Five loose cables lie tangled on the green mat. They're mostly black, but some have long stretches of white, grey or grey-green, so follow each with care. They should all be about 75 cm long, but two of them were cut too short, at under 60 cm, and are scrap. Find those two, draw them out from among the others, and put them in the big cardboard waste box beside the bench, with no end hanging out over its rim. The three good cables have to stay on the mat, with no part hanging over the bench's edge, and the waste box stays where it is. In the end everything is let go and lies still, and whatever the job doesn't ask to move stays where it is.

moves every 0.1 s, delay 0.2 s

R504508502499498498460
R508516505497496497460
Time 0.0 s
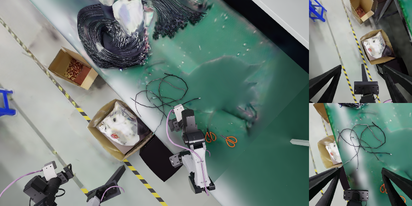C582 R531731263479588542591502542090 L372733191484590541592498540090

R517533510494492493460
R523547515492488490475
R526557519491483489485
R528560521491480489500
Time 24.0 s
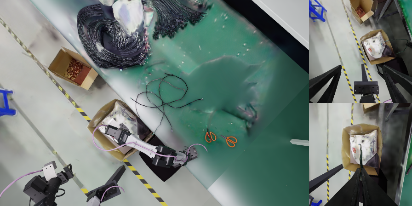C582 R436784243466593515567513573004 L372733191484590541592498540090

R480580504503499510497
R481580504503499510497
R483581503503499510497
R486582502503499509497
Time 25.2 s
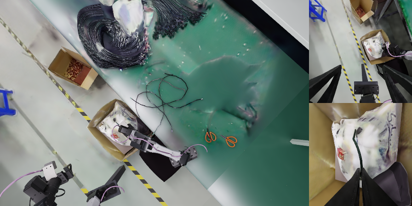C582 R433869244458589517566517573004 L372733191484590541592498540090

R495540499502499505497
R496535498501499504497
R498527497501499503497
R499522497
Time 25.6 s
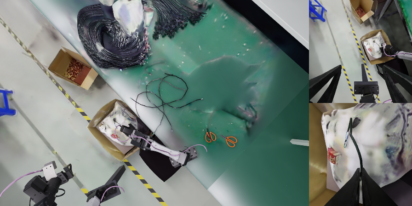C582 R432884244455587519566518573004 L372733191484590541592498540090

R501515496
R501511496
R502508496
R502508496
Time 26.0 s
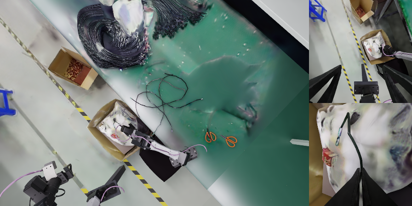C582 R431888245454587519565519573004 L372733191484590541592498540090

R502508496
R502508496
R503507496
R502505496
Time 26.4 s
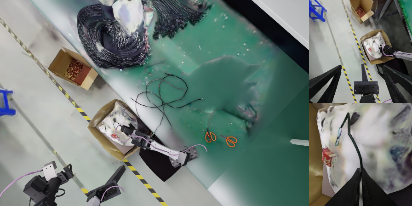C582 R431889245453586519565519573004 L372733191484590541592498540090

R500502497
hold
hold
hold
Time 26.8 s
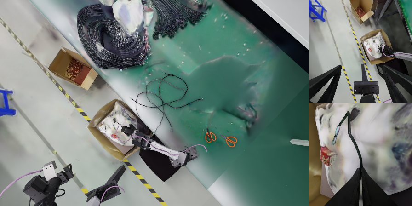C582 R431891244453586519565519574004 L372733191484590541592498540090

hold
hold
R501500500500500500523
R501500500500500500523
R501500501500500500516
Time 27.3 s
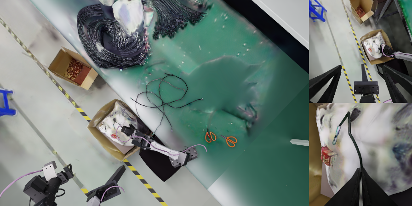C582 R431890243453586519565519574006 L372733191484590541592498540090

hold
hold
hold
hold
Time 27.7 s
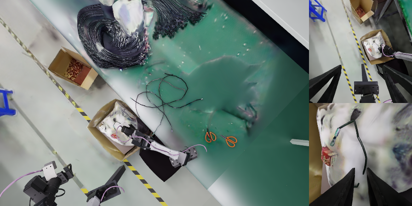C582 R431890243452586519564519574025 L372733191484590541592498540090

hold
hold
hold
hold
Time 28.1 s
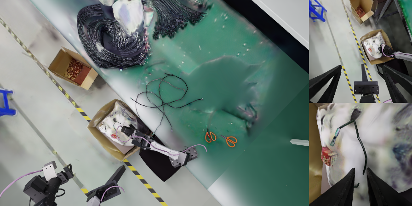C582 R431890243452586519564519574025 L372733191484590541592498540090

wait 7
R500490500
R501480500
R500457501
R487429506501500503500
R474404512503500507500
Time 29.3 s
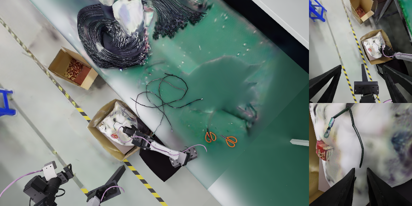C582 R438892241457589517565517574025 L372733191484590541592498540090

R470394514504500509500
R479398511503500507500
R491407507501500503500
R499414504
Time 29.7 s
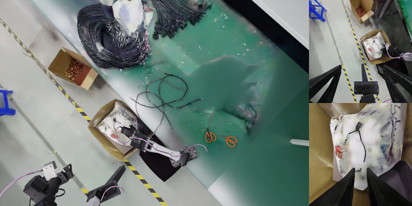C582 R435867242454587518565519574025 L372733191484590541592498540090

R503416503
R503414503
R504413502
R506414502
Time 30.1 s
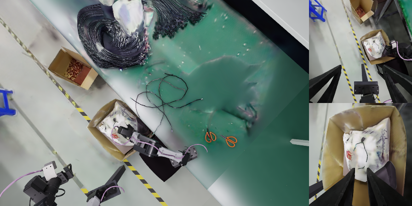C582 R433841243452586519565520574025 L372733191484590541592498540090

R509416501
R515418500499500496500
R518419500498501495500
R526419503495505495500
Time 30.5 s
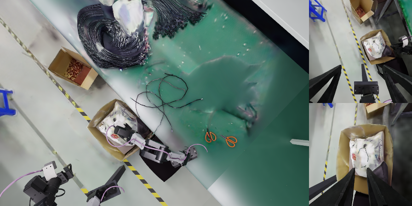C582 R433814244451585520565521574025 L372733191484590541592498540090

R533418505493508495500
R552430507488515493500
R566442507485520490500
R579464506482525488500
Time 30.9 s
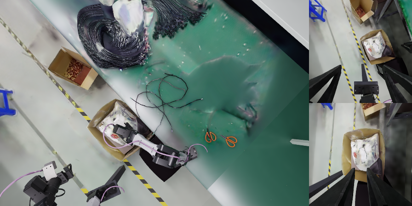C582 R440791246454587519568521570025 L372733191484590541592498540090

R585479505480528487500
R587494504480530486500
R589506501480531485500
R587512500482531485500
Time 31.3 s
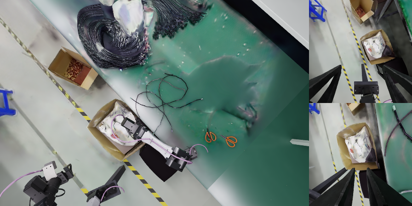C582 R461780252466593515585523547025 L372733191484590541592498540090

R585512500484531485500
R577508501488529487500
R571506501490528488500
R559503500493523489500
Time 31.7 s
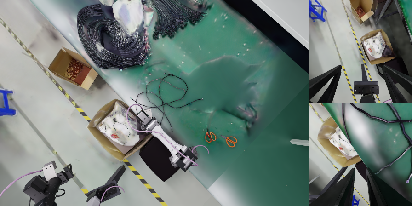C582 R488786255484599506598515512025 L372733191484590541592498540090

R551501500495520489500
R539498499497514491500
R531497498498511492500
R521495496499506494500
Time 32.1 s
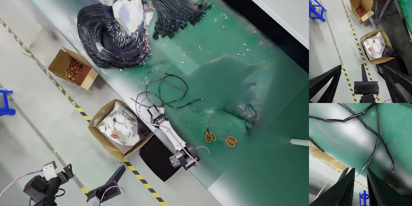C582 R505790258494600500599506487025 L372733191484590541592498540090

R514494495500504495500
R511493495500502496500
R510492495500502496500
R509492495500502497500
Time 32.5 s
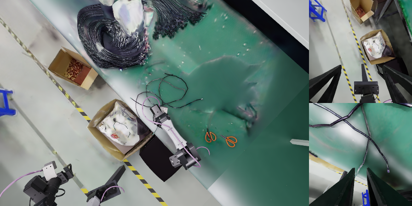C582 R509791258497600499598503481025 L372733191484590541592498540090

R509492495500502497500
R507493496
R506495497
R504498498
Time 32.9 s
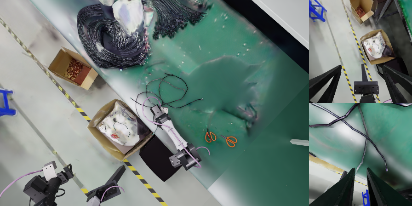C582 R511790258498600499598502480025 L372733191484590541592498540090

hold
hold
hold
hold
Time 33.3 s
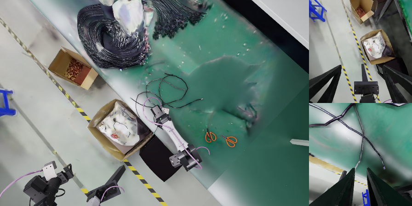C582 R512789257500600499598500479025 L372733191484590541592498540090

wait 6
R499511501500504500500
R499522501500508500500
R500530501500511500500
R499533502500512500500
R498529504500510500500
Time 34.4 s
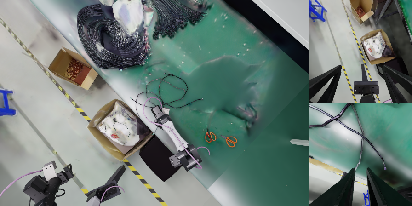C582 R512790257500600499597500477025 L372733191484590541592498540090

R498525504500507500500
R498522504500504500500
R499520503
R499519501
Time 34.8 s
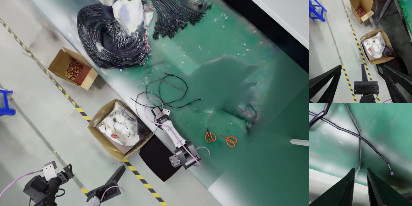C582 R512798257499600500594500467025 L372733191484590541592498540090

R499518501
R500518500
R500518499
R500517499
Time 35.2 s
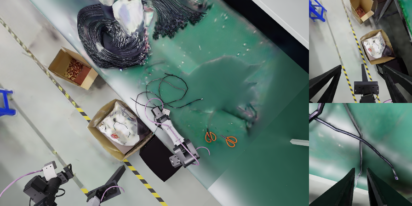C582 R512802257499600500594501466025 L372733191484590541592498540090

R500513499
R500511499
R501509498
R501509498
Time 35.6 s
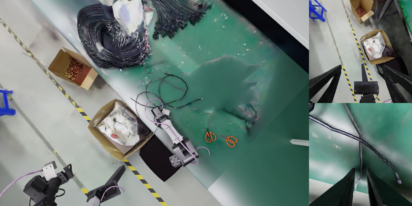C582 R512804257499600500594501466025 L372733191484590541592498540090

R502509497
R502509497
R502507497
R501505498
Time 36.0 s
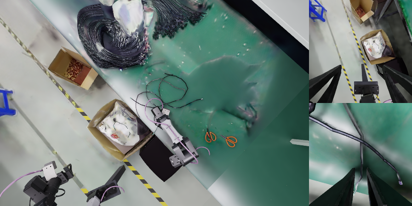C582 R512805257499600500594501466025 L372733191484590541592498540090

R501505498
R501505498
R501505498
R501504498
R501504498
R501504498
R501504498
R501505498
R501505498
R501505498499500499475
R501505498499500499475
R500505498499500500491
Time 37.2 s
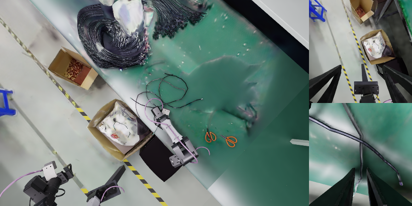C582 R512805257500600500594500466017 L372733191484590541592498540090

R500502498
R500501498
R500502498
R500502498
R500502498
R500502498
R500502498
R500502498
R500501498
R500501498
R500502498
R500501498
R500501498
R500501498
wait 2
R498499492
R497496485
R494489471
R490482457499499500497
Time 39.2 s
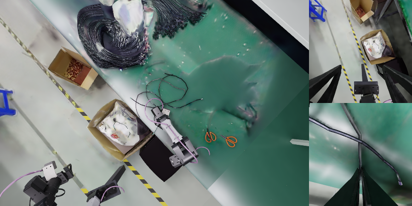C582 R512805257500600500594500465004 L372733191484590541592498540090

R486473447499496501497
R483464450500496503497
R482457455502495506497
R482455456502494506497
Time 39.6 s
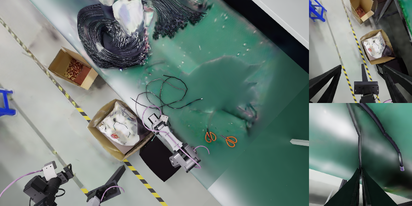C582 R510803246500600498595499469004 L372733191484590541592498540090

R483454456502491507497
R483453457503489507497
R481449461504487509497
R477445466505485510497
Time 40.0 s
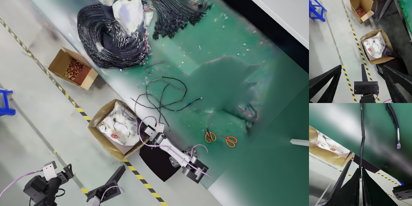C582 R502790230493600501598507480004 L372733191484590541592498540090

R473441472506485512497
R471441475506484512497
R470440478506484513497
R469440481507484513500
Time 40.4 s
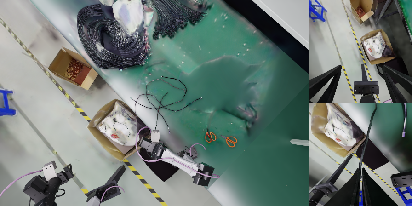C582 R495779219486599502599514496004 L372733191484590541592498540090

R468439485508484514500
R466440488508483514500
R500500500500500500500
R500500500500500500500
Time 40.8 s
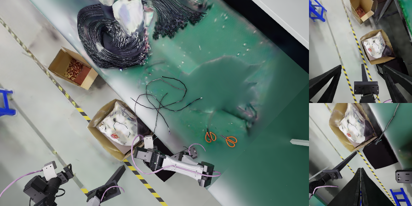C582 R483761211472596503595527516000 L372733191484590541592498540090

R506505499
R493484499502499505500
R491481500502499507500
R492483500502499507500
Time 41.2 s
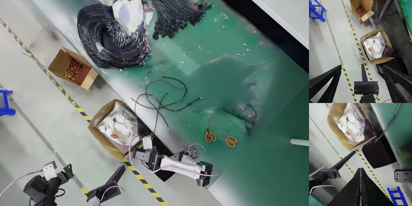C582 R484763211476597502596523517000 L372733191484590541592498540090

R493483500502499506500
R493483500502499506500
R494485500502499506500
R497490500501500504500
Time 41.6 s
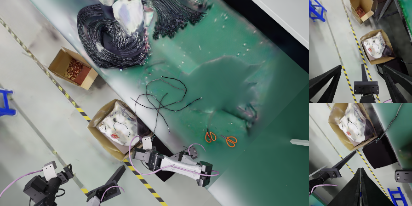C582 R483762210474597502595525517000 L372733191484590541592498540090

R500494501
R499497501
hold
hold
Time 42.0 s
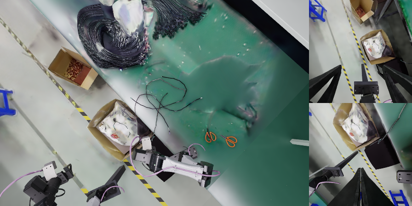C582 R482759210471596503594528518000 L372733191484590541592498540090

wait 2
R502507504499503499526
R504514507498506497526
R510532513496512493517
R516549517494518489500
R520564521492523485500
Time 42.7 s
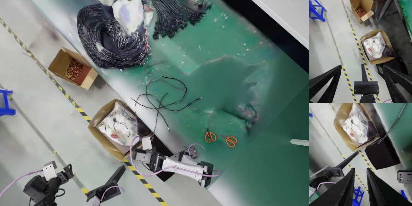C582 R482759211471595503595529515025 L372733191484590541592498540090

R520568522492525484500
R517564522494525486500
R516559520495524487500
R514550518497520489500
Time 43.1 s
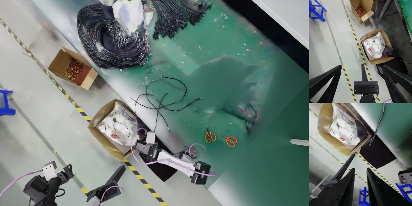C582 R488777218485599501599515492025 L372733191484590541592498540090

R514544516499518490500
R513534512500513492500
R513528508500511492500
R512519505500507494500
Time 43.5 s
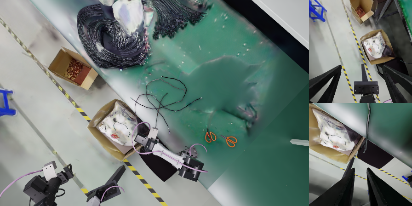C582 R491790224494600499596505472025 L372733191484590541592498540090

R512515502500504494500
R513512500499502494500
R514512499499502494500
R514512498499502493500
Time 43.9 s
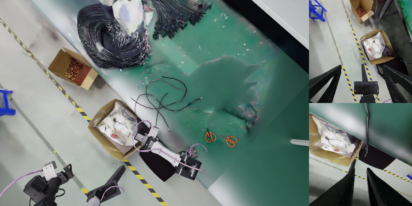C582 R490793226494600501594506466025 L372733191484590541592498540090

R514512498499502493500
R513509498499501494500
R509505498499501496500
R506502499
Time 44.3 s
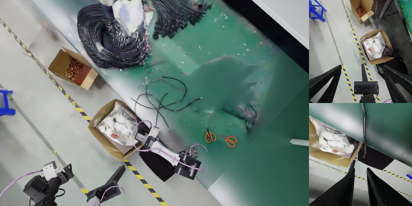C582 R492795226497600500594503465025 L372733191484590541592498540090

R503501499
R502501499
R502500499
hold
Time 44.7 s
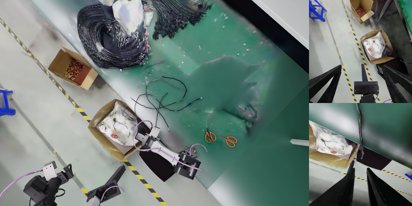C582 R493796226499600500593501464025 L372733191484590541592498540090

hold
hold
hold
R500514500
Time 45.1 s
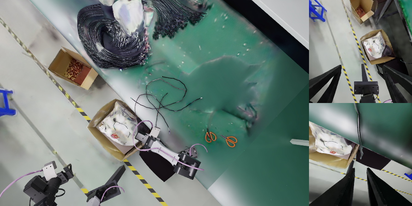C582 R494796225500600500593500464025 L372733191484590541592498540090

R500526499
R499533499
R494529502500499502500
R489521505501499505500
R487512505502499506500
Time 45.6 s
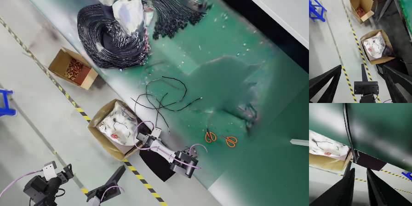C582 R497804224505600497593495464025 L372733191484590541592498540090

R489510504502499505500
R490510503501499504500
R492511502501499503500
R493511501501499503500
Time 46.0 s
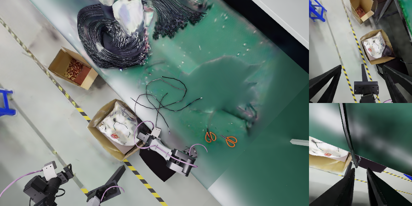C582 R496809225503600498593497464025 L372733191484590541592498540090

R493509501501499503500
R493509502501499503500
R493509502501499503500
R494506502500499503475
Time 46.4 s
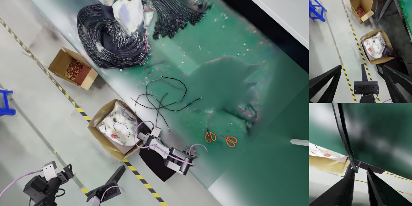C582 R496812225503600498593497464025 L372733191484590541592498540090

R493503501500499503475
R493501501500499503491
R494501501
R495501500
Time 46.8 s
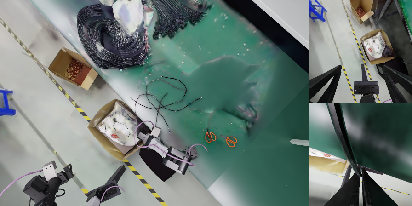C582 R496814225502600499593498464004 L372733191484590541592498540090

R495501500
R496501500
R496500499
R497500499
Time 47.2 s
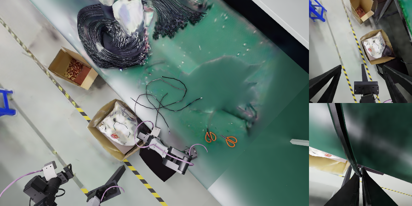C582 R495814225501600499593499464004 L372733191484590541592498540090

hold
hold
hold
hold
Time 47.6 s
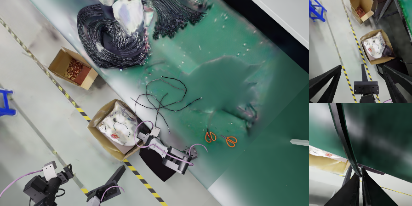C582 R494814225500600499593500464004 L372733191484590541592498540090

hold
R498495497
R496490494
R492478488501500501497
R487467482
R481456480502500504497
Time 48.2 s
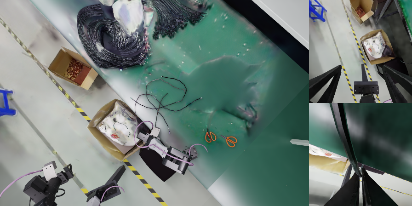C582 R495814224501600498594499465004 L372733191484590541592498540090

R480452480502500504497
R483451480501499504497
R485452479500498503497
R485451481501496504497
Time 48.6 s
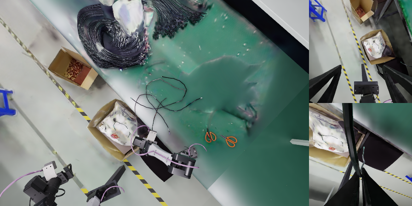C582 R488803218496600500595504470004 L372733191484590541592498540090

R484450483501494505497
R482450485502491507497
R482449487502489507497
R480449489503486508497
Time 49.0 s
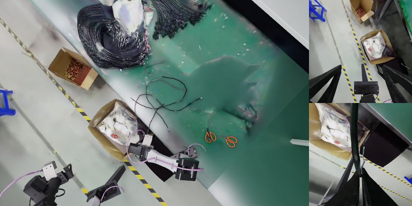C582 R481789212491600500597509477004 L372733191484590541592498540090

R479448491504483509497
R479448493505481510497
R478448494506479511497
R478447494507478512497
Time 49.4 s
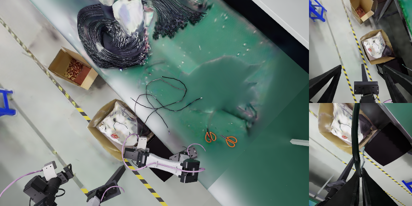C582 R473775209483599501598517490004 L372733191484590541592498540090

R476447494508477513497
R476447495509477513497
R475447495510477512497
R477453496509479511497
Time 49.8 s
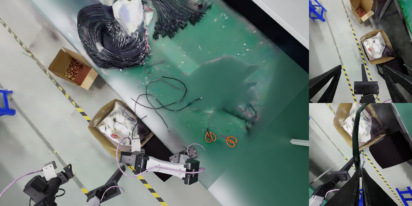C582 R465761207472596502595528512004 L372733191484590541592498540090

R479460496509481509497
R485473497508486506497
R489479497506489505497
R493485498505493504497
